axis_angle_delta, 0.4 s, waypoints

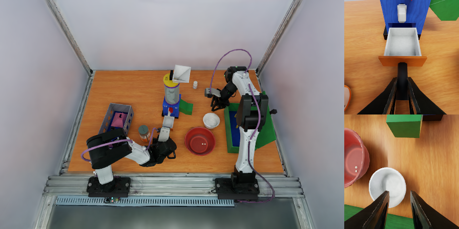R 396 -220 99, -21 47 -86, 97 -1 -24, 30. L 255 40 37, 85 -15 -50, -17 -98 0, 15. Camera -160 -12 966, 51 2 -86, 1 -100 -1

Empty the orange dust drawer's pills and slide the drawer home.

right position: 0.0 0.0 0.0; rotation: 0.14 -0.02 -0.99 0.1; gripper: 3.0
left position: 0.4 -0.1 0.0; rotation: -0.23 0.35 -0.91 0.9; gripper: 0.9
